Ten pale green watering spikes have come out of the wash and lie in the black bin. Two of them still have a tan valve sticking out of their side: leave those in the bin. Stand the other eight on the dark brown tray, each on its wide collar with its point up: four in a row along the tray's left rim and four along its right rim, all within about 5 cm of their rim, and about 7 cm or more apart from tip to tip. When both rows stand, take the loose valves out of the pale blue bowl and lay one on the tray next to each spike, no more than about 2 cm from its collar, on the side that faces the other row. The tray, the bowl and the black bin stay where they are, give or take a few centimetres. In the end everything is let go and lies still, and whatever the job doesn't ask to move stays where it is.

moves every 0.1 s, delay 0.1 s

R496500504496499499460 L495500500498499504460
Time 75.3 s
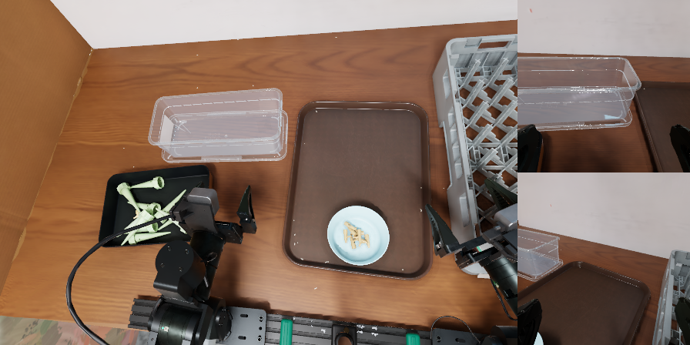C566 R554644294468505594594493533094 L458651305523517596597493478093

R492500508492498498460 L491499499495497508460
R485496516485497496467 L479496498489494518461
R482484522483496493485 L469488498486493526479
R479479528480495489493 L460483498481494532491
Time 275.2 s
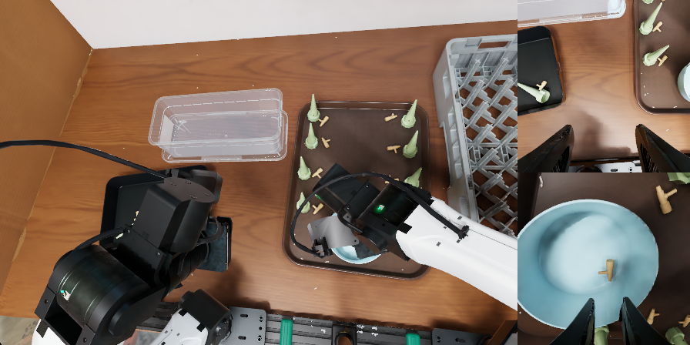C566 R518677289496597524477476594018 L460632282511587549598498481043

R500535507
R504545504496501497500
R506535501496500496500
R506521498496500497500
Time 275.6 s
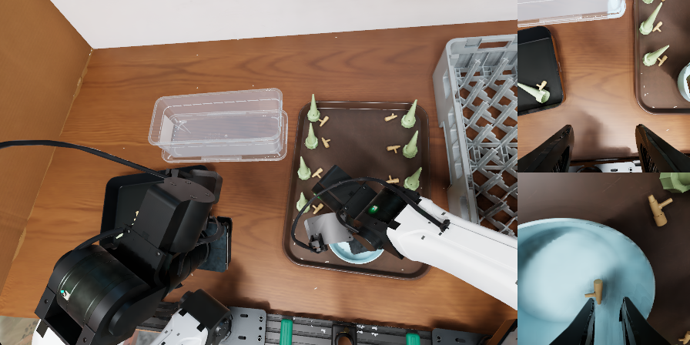C566 R517686292494597525478474594018 L460632282511587549598498481043

R505511498497500498500
R504509498
R504509498
R504509498
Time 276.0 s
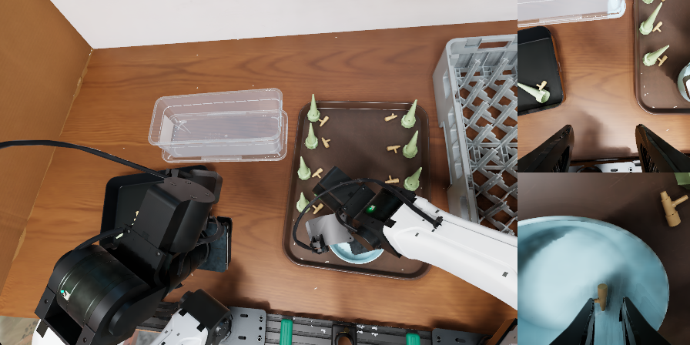C566 R517687292494597525477475594018 L460632282511587549598498481043

R503515500
R501519501
R501518501
R502514500
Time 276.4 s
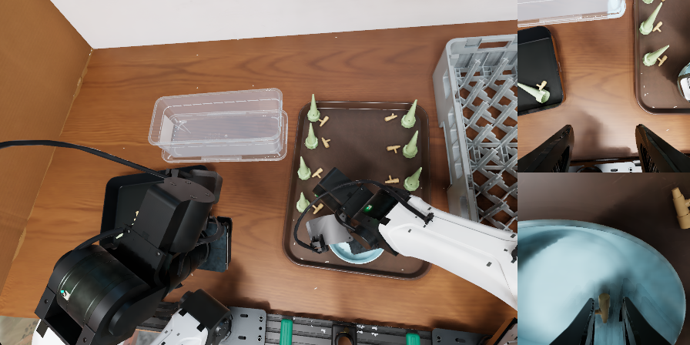C566 R517692293495597523477476594018 L460632282511587549598498481043

R501508501
R501504500
R501503500
R501503500
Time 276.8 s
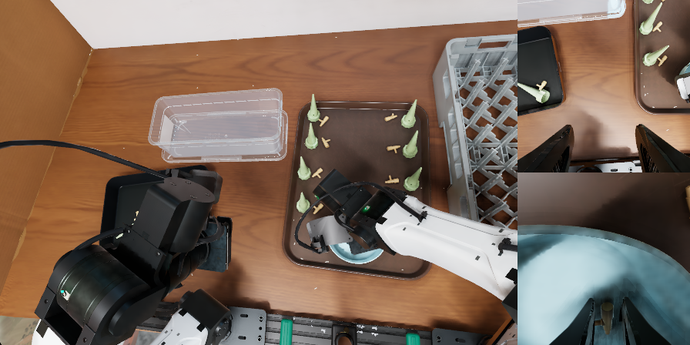C566 R518693293496597523477476594018 L460632282511587549598498481043

R501503500500500499488
R501503500500500499488
R501502499
R501502499
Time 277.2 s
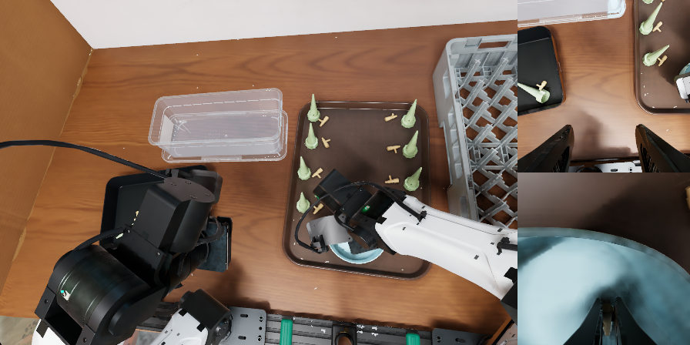C566 R517693293495597523477476594008 L460632282511587549598498481043

R501502499
R501501499
R497491501501500501500
R493480503503499502500
R492461505502500501500
R491443508502501501500
R493439517500512503500
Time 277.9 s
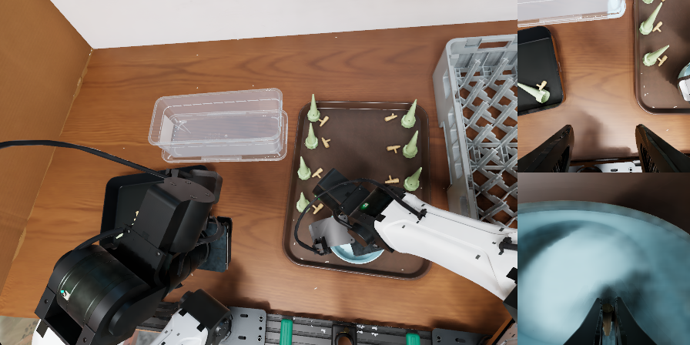C566 R520689291501598517476483596008 L460632282511587549598498481043

R500445520497523504500
R511462519493535502500
R516476520490542501500
R517488518489545500500
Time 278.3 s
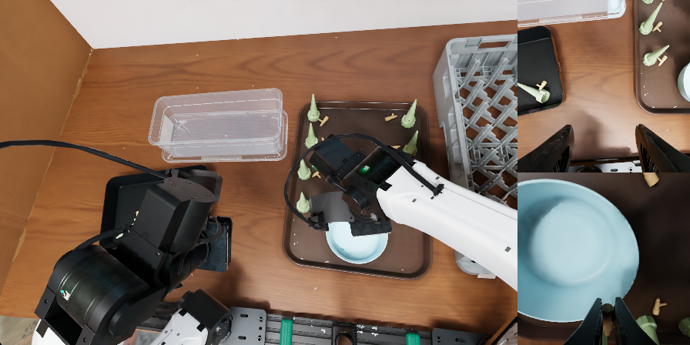C566 R524677295508599508502492600008 L460632282511587549598498481043

R517492517489547499500
R517496515490547498500
R516499515490547497500
R514506512491545496500
